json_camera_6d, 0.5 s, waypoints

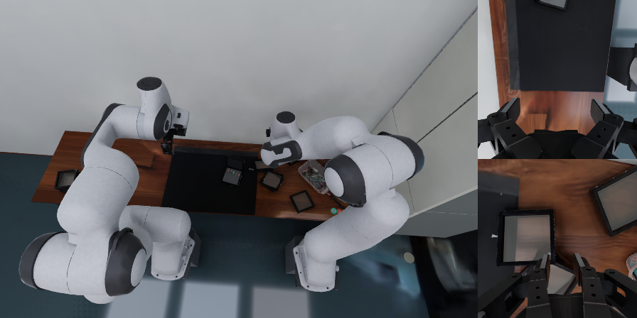R 177 7 1195, 2 49 87, 99 -11 5, 29. L -263 -63 992, -3 47 88, -7 88 -47, 85. Camera 1156, 1 -47 -88
{"right": {"position": [0.177, 0.007, 1.195], "rotation": [-0.122, -0.864, 0.489, 0.992, -0.114, 0.046], "gripper": 0.029}, "left": {"position": [-0.263, -0.063, 0.992], "rotation": [0.997, 0.075, -0.008, -0.070, 0.882, -0.466], "gripper": 0.085}}

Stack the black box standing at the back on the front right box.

{"right": {"position": [0.165, -0.009, 1.204], "rotation": [-0.094, -0.871, 0.483, 0.996, -0.078, 0.052], "gripper": 0.029}, "left": {"position": [-0.263, -0.063, 0.992], "rotation": [0.997, 0.075, -0.008, -0.070, 0.882, -0.466], "gripper": 0.085}}
